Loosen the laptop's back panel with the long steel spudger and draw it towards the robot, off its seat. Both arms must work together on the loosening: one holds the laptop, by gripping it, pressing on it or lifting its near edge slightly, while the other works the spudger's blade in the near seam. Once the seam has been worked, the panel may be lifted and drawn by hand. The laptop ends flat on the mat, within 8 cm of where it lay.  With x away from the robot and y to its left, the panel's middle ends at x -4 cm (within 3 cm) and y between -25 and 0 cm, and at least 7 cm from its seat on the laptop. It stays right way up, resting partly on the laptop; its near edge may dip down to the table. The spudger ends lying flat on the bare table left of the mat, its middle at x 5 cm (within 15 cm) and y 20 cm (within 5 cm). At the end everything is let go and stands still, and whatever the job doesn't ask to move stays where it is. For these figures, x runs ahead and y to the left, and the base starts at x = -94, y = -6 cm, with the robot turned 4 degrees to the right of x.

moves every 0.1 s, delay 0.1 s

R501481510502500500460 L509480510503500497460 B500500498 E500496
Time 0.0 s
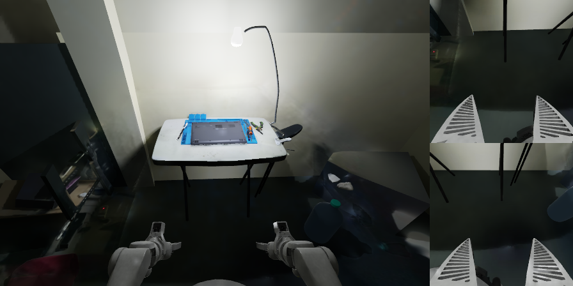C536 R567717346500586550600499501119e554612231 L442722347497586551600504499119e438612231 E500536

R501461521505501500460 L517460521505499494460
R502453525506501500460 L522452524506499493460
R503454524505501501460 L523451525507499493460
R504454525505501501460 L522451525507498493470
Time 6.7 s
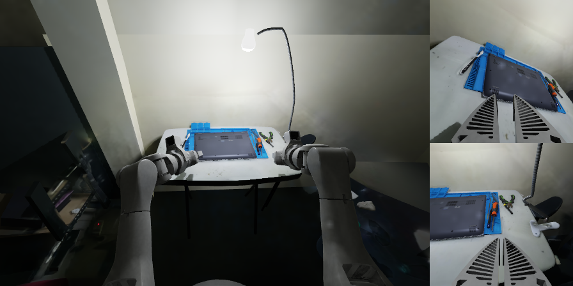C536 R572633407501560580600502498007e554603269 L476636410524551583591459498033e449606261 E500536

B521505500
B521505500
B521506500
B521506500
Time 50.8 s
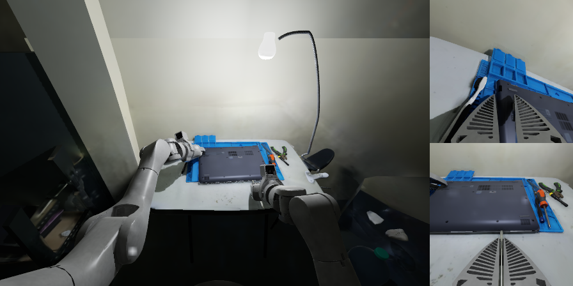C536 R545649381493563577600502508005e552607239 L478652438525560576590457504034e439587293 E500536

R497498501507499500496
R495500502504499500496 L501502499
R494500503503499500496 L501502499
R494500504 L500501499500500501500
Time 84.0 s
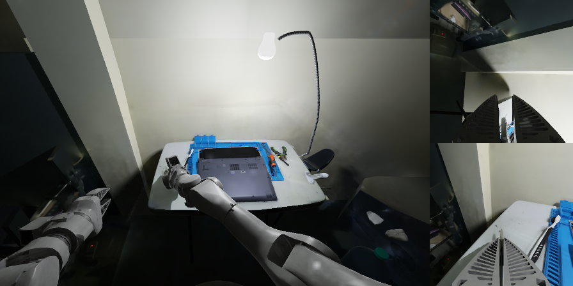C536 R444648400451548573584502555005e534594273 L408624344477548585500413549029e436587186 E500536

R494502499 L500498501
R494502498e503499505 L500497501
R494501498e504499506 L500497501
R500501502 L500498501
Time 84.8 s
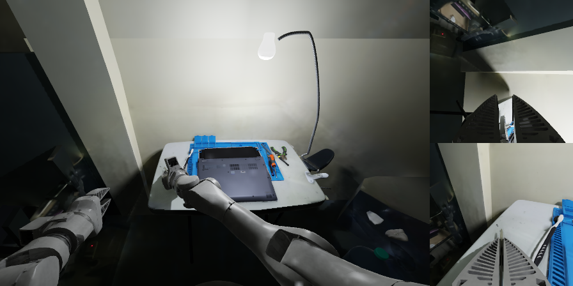C536 R442650401451548573584502555005e534593275 L408624344477548585500413549029e436587186 E500536

R495501498 L500498501
R495502498 L500498500
R495502498e503499505 L500497500
R494501499e504499506 L500497501
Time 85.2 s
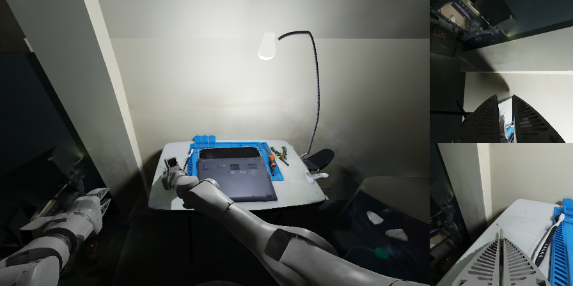C536 R440651400451548572583503555005e534593275 L408624344477548585500413549029e436587186 E500536

R500500503 L500498501
L500498501e496498499
R498501498 L500498501e496498499
R498501498 L501498500
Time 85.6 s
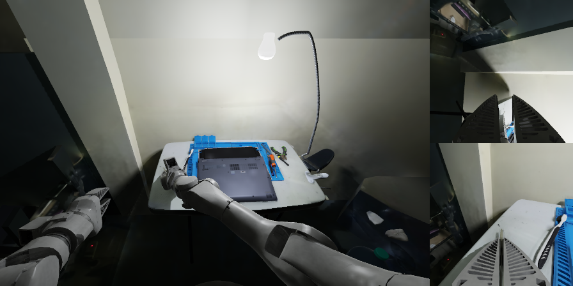C536 R441651401451548573584502555005e534592277 L408623344476548585500413549029e435587186 E500536

R498500498 L501498500
R498500498 L501498500
R498500498 L501498501
R498500498 L501498501
R498500498 L501498501
R498501498 L501497501
R499501499 L501497501
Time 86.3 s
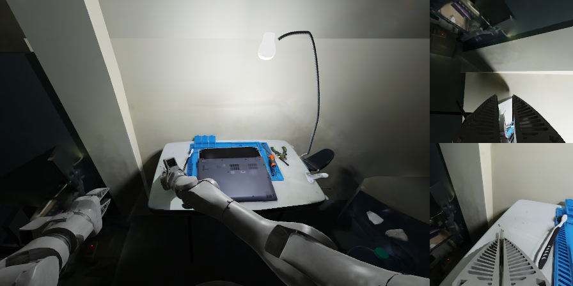C536 R441651401451548573583502555005e534592277 L408624344477548585500413549029e435586186 E500536

hold
hold
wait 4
R500500499500499500514
R500500499500499500512
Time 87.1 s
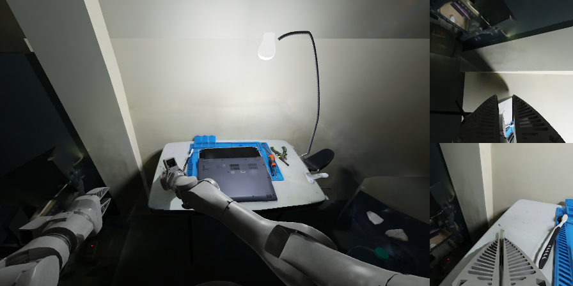C536 R441651401451548573583502555006e534592277 L408623344477547585500413549029e435586186 E500536

R500501500500500500510
hold
hold
hold
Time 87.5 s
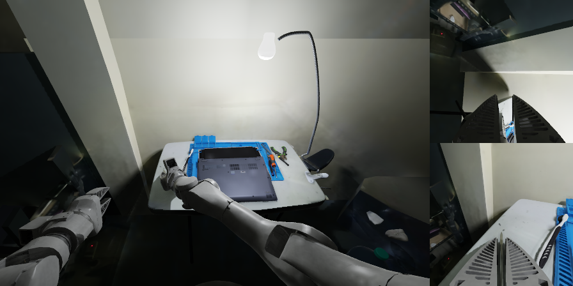C536 R441651400451548572583502556015e535592277 L408623344477547585500413549029e435586186 E500536

R501491498
R502483496
R507481489499500500540
R510480485499500499540
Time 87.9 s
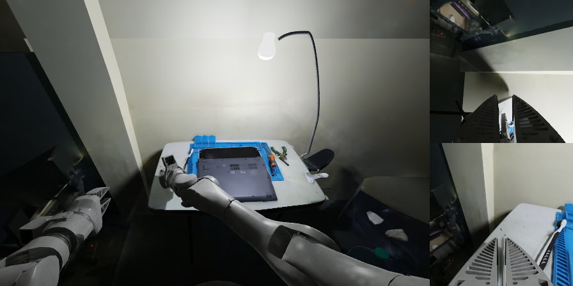C536 R441644399450547573583502556035e537594276 L408623344477547585500413549029e435586186 E500536

R512478481499500499535
R512476479499500500518
R513476477499500500509
R513477477
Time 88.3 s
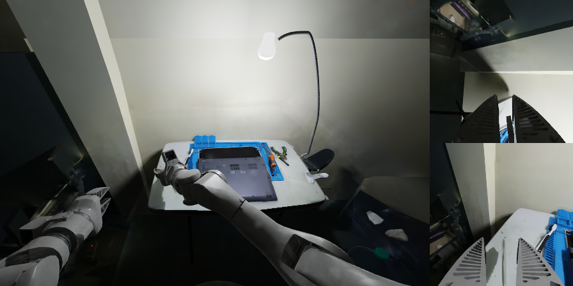C536 R444632391450547572583502556069e542598272 L408623344477547585500413549029e435586186 E500536

R512476477
R512475477
R508487486
R504499495
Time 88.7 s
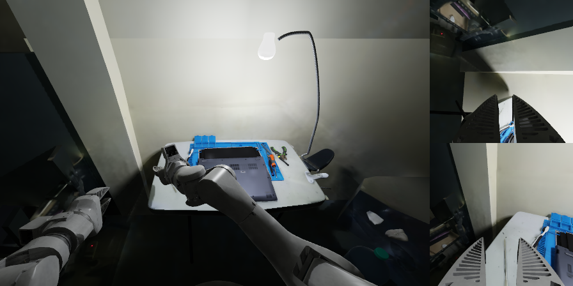C536 R447622383450548572583502556069e544600269 L408623344477547585500413549029e435586186 E500536

R503504499
R503503500
R503503500
R503503500
R503503500
R502503500
R501502500
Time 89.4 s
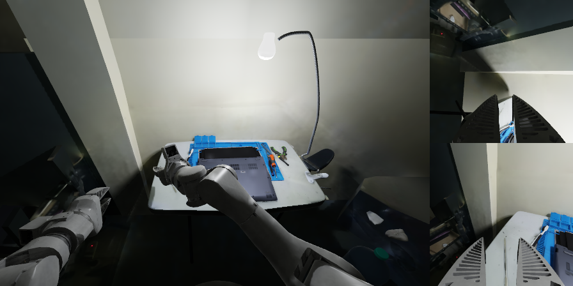C536 R448623383450548572583502556069e544600268 L408623344477547585500413549029e435586186 E500536

hold
hold
hold
hold
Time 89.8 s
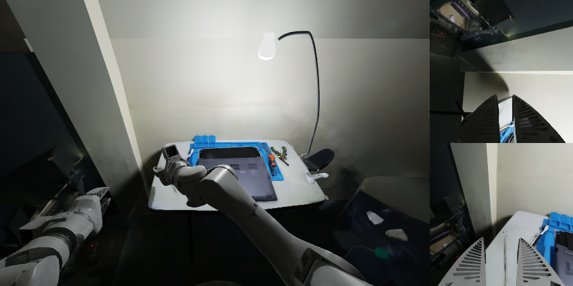C536 R448623383450548572583502556069e544600268 L408623344477547585500413549029e435586186 E500536

hold
hold
hold
hold
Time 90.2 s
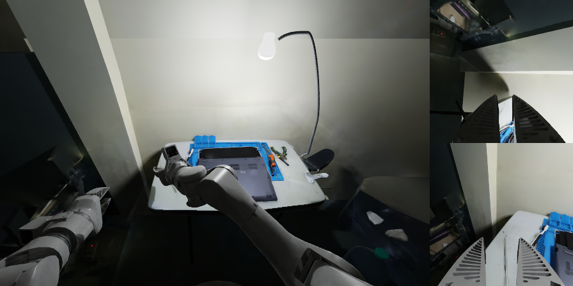C536 R448623383450548572583502556069e544600268 L408623344477547585500413549029e435586186 E500536

hold
hold
hold
hold
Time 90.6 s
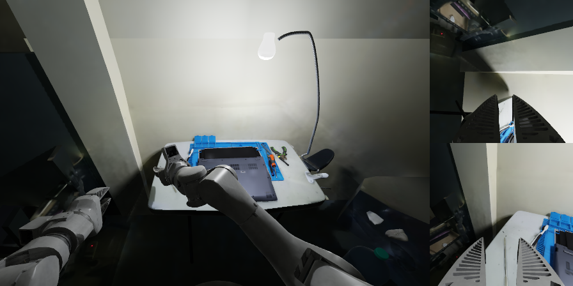C536 R448623383450548572583502556069e544600268 L408623344477547585500413549029e435586186 E500536

done
